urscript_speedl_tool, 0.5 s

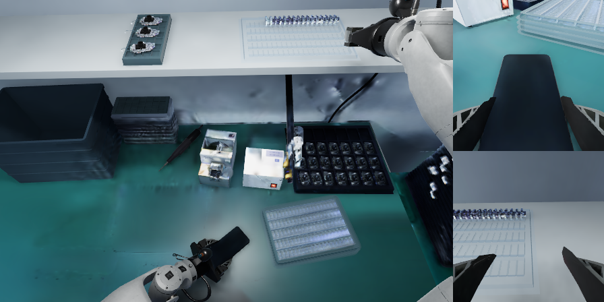R 333 376 614, -1 47 88, 100 0 1, 81. L -25 986 266, 66 53 54, 63 0 -77, 75. Camera 995, -1 82 58, 100 2 0

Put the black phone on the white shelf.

speedl(in_tool([0.000, 0.000, 0.000, 0.00, 0.00, 0.00]), a=5) # right
rq_move(1) # right
speedl(in_tool([0.031, 0.002, -0.020, 0.00, 0.00, 0.00]), a=5) # left
rq_move(146) # left
